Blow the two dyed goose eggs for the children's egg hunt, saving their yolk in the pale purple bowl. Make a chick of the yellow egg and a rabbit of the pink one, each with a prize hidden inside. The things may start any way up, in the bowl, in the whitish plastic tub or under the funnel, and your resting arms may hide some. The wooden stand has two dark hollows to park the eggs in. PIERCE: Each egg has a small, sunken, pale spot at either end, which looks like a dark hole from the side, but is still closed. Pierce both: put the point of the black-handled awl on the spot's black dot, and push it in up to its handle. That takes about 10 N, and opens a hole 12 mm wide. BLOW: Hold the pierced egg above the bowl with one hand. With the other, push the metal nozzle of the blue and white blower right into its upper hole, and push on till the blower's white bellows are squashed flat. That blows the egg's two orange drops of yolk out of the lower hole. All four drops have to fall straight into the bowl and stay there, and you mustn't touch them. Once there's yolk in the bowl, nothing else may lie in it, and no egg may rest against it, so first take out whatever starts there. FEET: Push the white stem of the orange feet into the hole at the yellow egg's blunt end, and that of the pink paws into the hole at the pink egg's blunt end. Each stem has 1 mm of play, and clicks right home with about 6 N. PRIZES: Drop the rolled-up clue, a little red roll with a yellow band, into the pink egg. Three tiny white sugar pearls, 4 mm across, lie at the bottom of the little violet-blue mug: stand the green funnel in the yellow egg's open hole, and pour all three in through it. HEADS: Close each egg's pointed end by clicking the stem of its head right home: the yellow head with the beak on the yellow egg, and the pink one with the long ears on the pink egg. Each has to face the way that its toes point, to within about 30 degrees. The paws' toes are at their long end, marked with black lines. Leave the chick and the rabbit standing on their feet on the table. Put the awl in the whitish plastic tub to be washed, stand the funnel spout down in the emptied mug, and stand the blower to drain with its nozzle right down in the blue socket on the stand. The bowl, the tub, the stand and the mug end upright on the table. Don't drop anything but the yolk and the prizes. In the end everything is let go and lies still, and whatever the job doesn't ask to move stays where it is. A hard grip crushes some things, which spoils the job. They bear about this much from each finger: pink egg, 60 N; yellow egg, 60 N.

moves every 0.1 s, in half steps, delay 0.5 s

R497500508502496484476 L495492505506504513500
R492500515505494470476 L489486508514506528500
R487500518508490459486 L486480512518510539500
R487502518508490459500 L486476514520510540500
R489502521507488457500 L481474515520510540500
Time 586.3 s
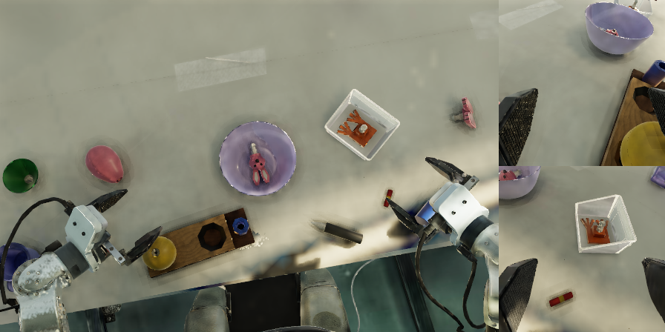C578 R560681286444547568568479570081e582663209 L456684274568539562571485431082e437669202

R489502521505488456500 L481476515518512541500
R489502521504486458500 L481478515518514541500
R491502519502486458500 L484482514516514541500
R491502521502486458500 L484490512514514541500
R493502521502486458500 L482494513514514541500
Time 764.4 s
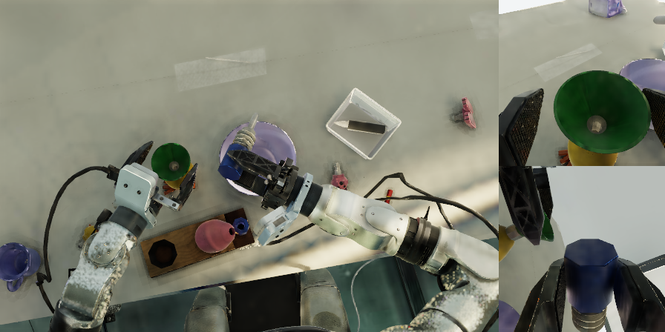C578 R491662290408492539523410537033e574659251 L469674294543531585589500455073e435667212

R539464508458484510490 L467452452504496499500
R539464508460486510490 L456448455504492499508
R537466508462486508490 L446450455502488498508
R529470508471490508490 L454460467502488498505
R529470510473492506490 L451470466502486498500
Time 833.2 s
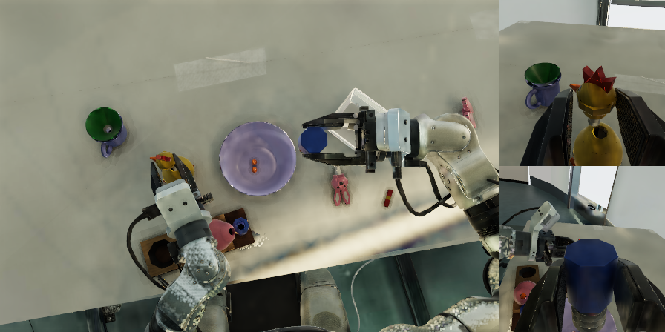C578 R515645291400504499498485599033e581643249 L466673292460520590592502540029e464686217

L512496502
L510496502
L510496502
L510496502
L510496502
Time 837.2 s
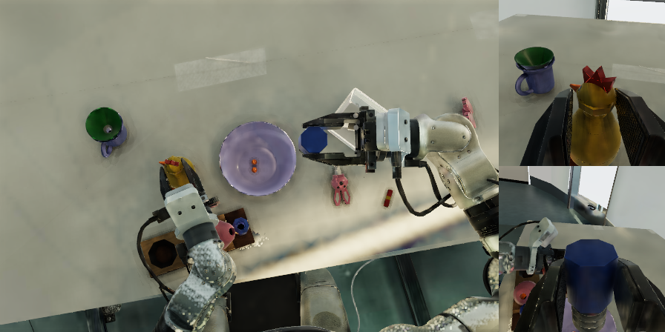C578 R515645291400504499498485599033e581643249 L468680292461519590592500540029e463686213

L503536494483502504490
L503536494483502504490
L501536492483502504490
L501538492483502504490
L503538492483502504490
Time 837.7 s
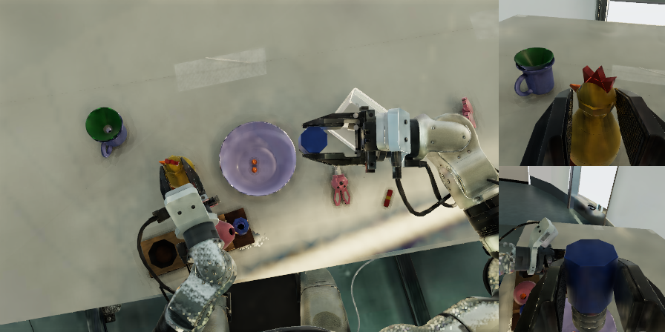C578 R515645291400504499498485599033e581643249 L468680292460519590592500540029e463686213

L503536492483502504490
L501526494488502502490
L501514496493500503490
L500506498496500501490
L498500498500500502490
L498502498498500502520
L500504498498500500520
L500504498498500500516
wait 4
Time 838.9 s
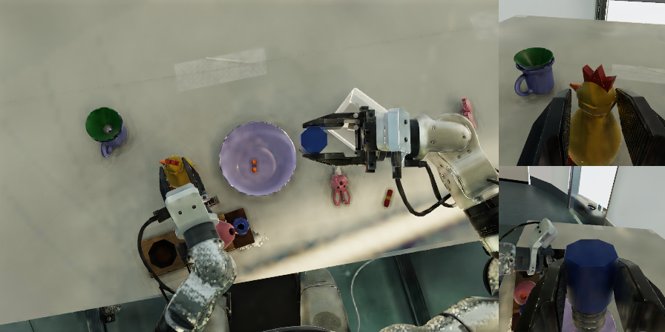C578 R515645291400504499498485599033e581643249 L468681292461519590592502540045e463686213

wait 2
L506488487
L512480472
L518472462
L520468459500502500500
L523466467499508504500
L524468473497514506500
L528470490495526507534
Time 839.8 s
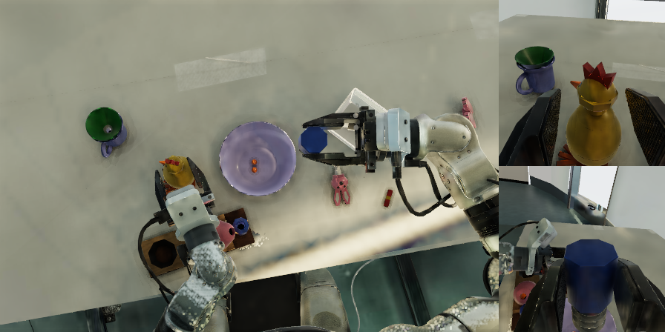C578 R515645291400504499498485599033e581643249 L469679290461520590592502540047e464686213

L532472501493534509534
L531474511494540513520
L530478515494542515500
L530478515496544516500
L533472511496544512500
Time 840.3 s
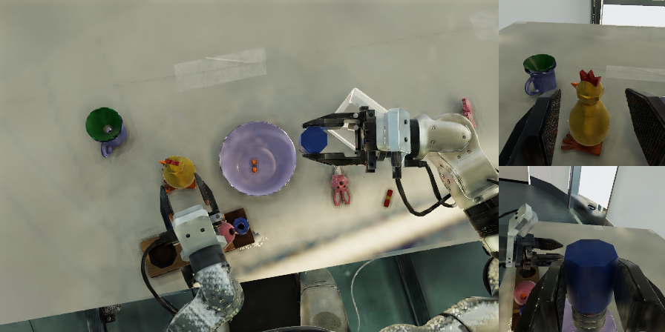C578 R515645291400504499498485599033e581643249 L473672283467519592594504533060e463686213

L530478505494542511500
L526480500492542511500
L521490493490542513500
L520492491488542512500e442454511
L518496491488542512500e437448504
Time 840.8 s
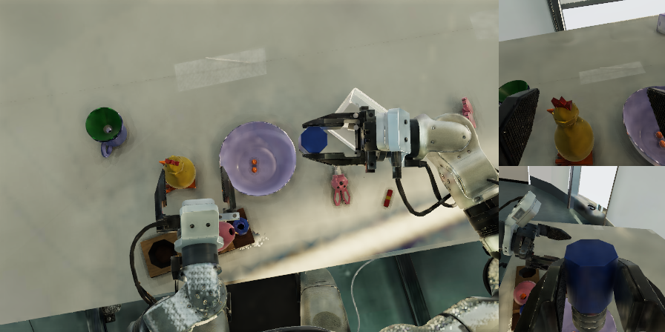C578 R515645291400504499498485599033e581643249 L479667287493521598599517503080e455682221

L518498491486542510500
L510500489486538510500
L504496488486536510500
L498496484484534512500
L493494481482534511500
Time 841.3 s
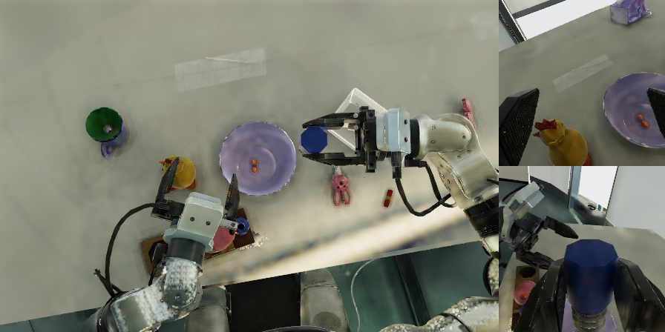C578 R515645291400504499498485599033e581643249 L484665286522529593591527470080e445674226

L489496476480534511500
L486496476480532511500
L481498477484530512500e472446473
L477504476484530512500e477450468
L474524472482528511500
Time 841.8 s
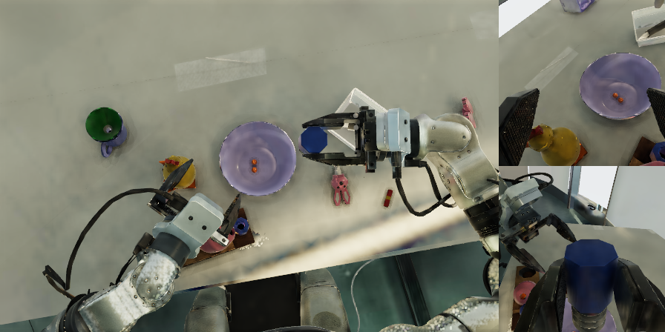C578 R515645291400504499498485599033e581643249 L486666281545544577574530440080e435663224

L474540470482528513500
L470548471484526514500
L471544477486522512500
L472538484490518511500
L478520497497508508500
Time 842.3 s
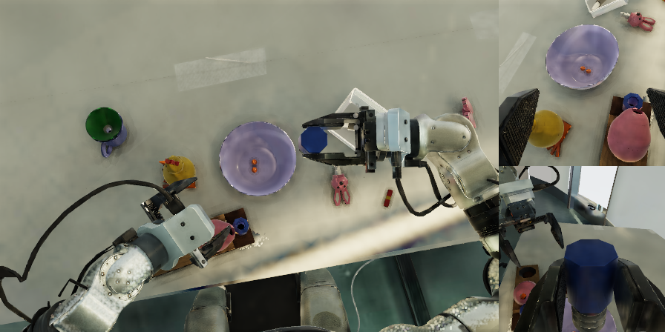C578 R515645291400504499498485599033e581643249 L484670272559562552551522417080e429653219

L480516499497506508500
L482514499497506506500
L480518497495506505500
L482514499497504506500
L482510501497502506500
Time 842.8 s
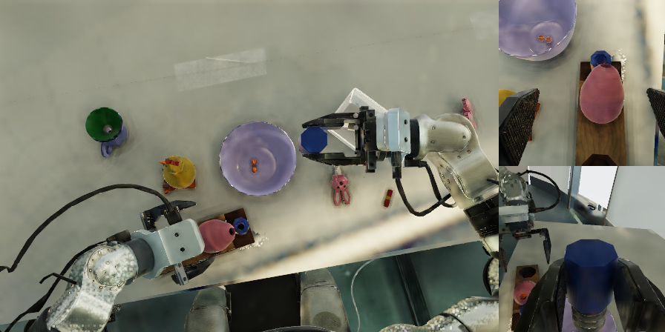C578 R515645291400504499498485599033e581643249 L480681264562572532534513407080e428650213

L483510504499502504500
L483510504499502504500
L483508504499502504500
L485506504499500504500
L487502508
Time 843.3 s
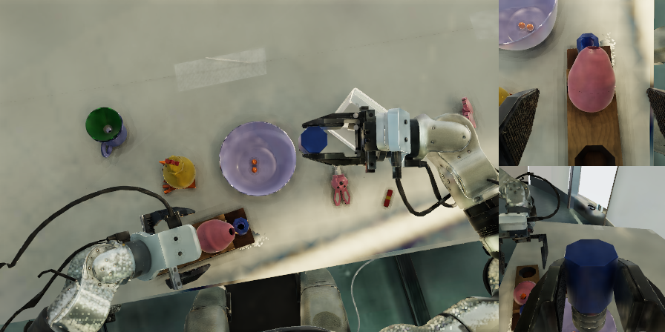C578 R515645291400504499498485599033e581643249 L479685262562575525527509404080e428650212

L486498510
L488496512
L488494512
L488494512
L488494512
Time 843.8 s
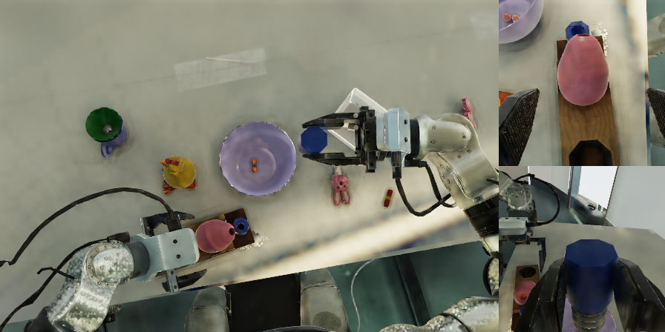C578 R515645291400504499498485599033e581643249 L478687260562576520523507403080e428650211

L488494512
L488494512
L488494512
L488494512
L490496511
L495496507
L497498504
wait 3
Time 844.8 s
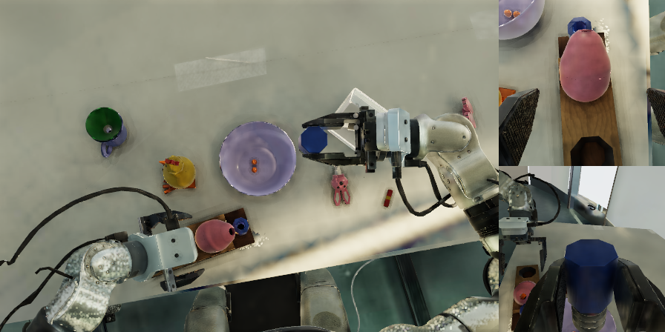C578 R515645291400504499498485599033e581643249 L477687261561576522524508403080e428650213

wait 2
L509512507493506509496
L518526515483512518500
L523542510479514519500
L519556497475508516500
L509542493484504510500
L509532495491502505500
L510526498
L516524502
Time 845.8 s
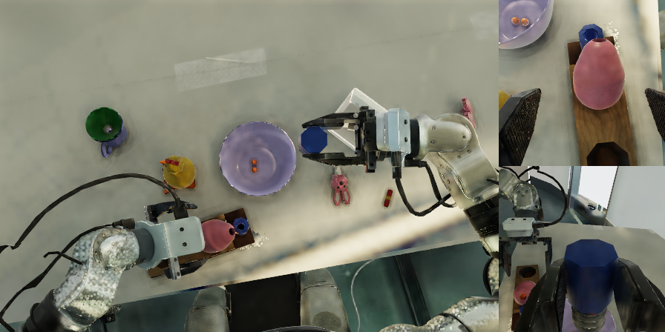C578 R515645291400504499498485599033e581643249 L480688265557581516518507402077e429651219

L510516503
L508512503
L510512502
L512514502
L512514502
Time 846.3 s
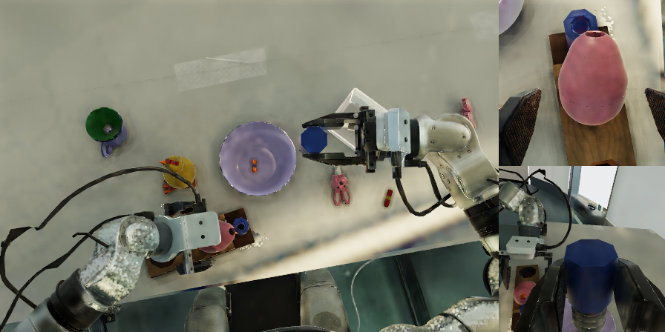C578 R515645291400504499498485599033e581643249 L483696264554584508516499401077e431655225

L512516502
L510510502
L506506501
hold
L504500501502502502460
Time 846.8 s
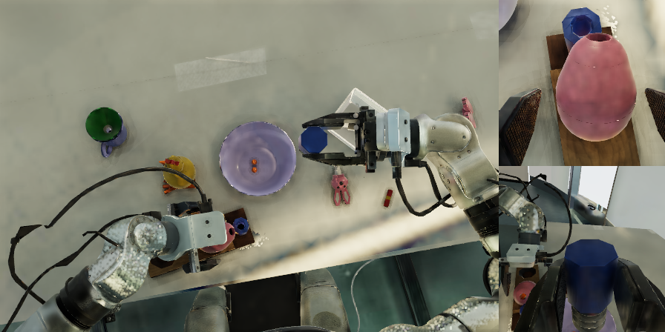C578 R515645291400504499498485599033e581643249 L484699264554584508516499401077e432657226

L504500501500502500460
L506498501500502500460
L506498499500502498460
L506498499500502498460
L506498499502502498460
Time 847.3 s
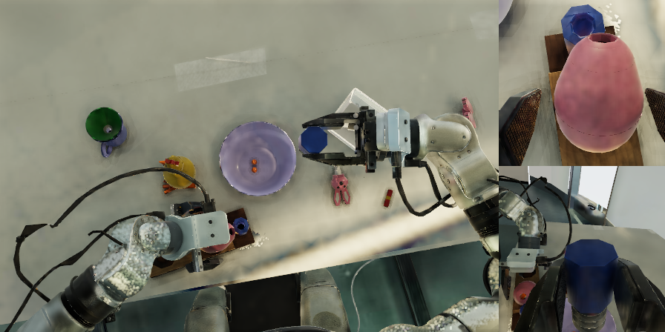C578 R515645291400504499498485599033e581643249 L485700264553584508516500401063e433658226

L506498499
L506498499
L506498499
L507498497
L506498499
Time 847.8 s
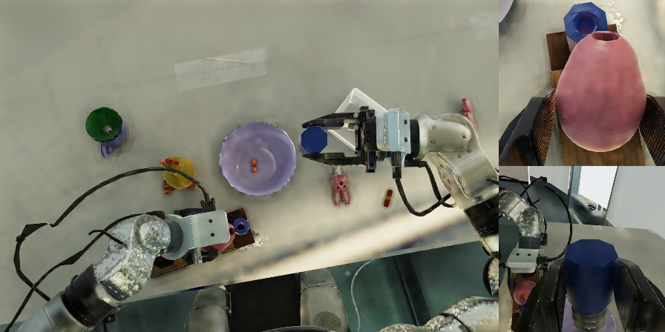C578 R515645291400504499498485599033e581643249 L485700265553585509516500401054e433658227

L506498499
L506498499
L506498499
L506498499
L506498499
L506498499
L504498499
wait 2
L506472503
L509446507502498498490
L515428519505492493490
L519426523508488489490
L517440523508488489490
L521444532510486485490
L526442540513484484490
L528444543513484484490
L529456549514480478490
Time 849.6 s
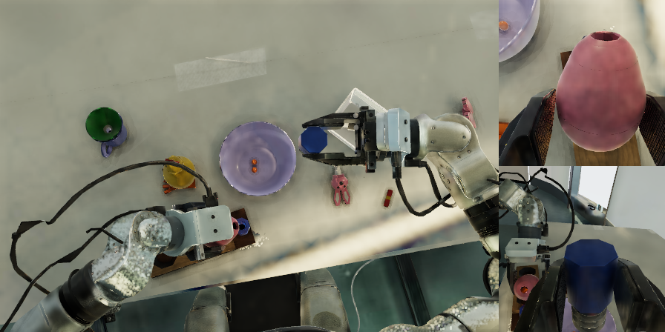C578 R515645291400504499498485599033e581643249 L487690268555583514519504402054e434656230

L534464558516478472490
L524476544513484480490
L523484548513484480490
L530490557516484474490
L540492569520482465490
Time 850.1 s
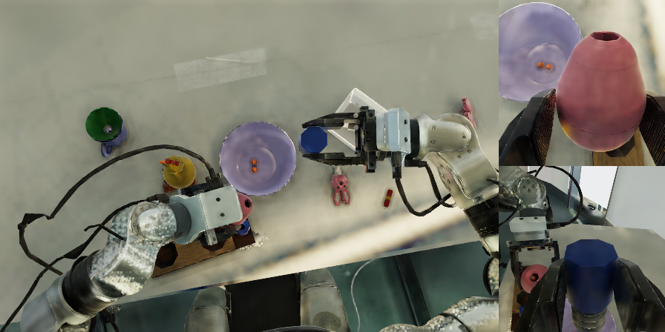C578 R515645291400504499498485599033e581643249 L494679276562574527529510405054e437658235

L537492574522482463490
L536498568520486465490
L533504562519490467490
R487484504493500509490 L519524537514494474490
R476474509485500516490 L507534517513496482490
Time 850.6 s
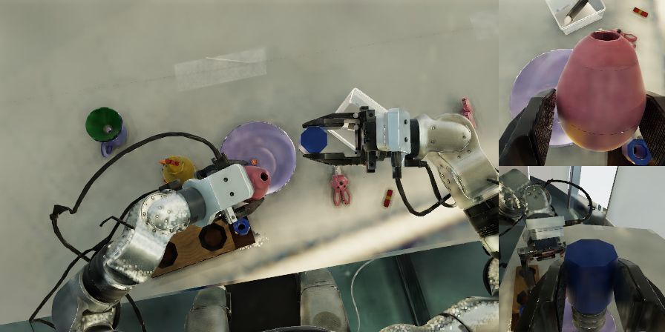C578 R515645291400504499498485599033e581643249 L502676287572556542543512411054e444666237

R474468510483500518490 L501532504510498489490
R476476511485500518490 L506512499509502493490
R478482511485500516490 L508498499505504497490
R480486509488498514490 L509494497
R487490506493498509490 L509494497
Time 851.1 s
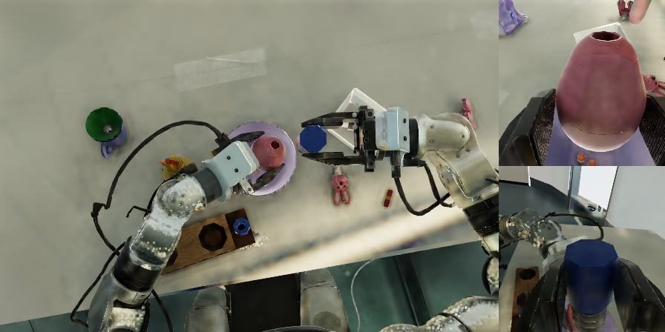C578 R513643292400500499499488599033e580643250 L507681297578534553554508416054e451674235

R491502503495500505490 L509492497
R492508501 L509492497
R492512501497498504490 L509492497
R490516498 L509492497
R494516501498498502490 L509494497
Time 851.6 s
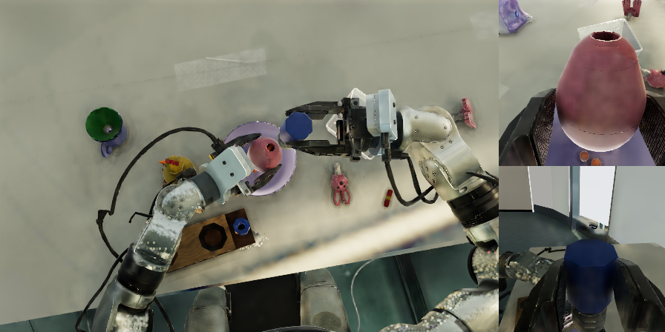C578 R509639294401489499499497600033e577645253 L507683298578530555555509417054e452676232

R496512499 L507496497
R498506498 L504496499
R498504498 L504494499
R498504498 L504494499
R498504498 L504494499
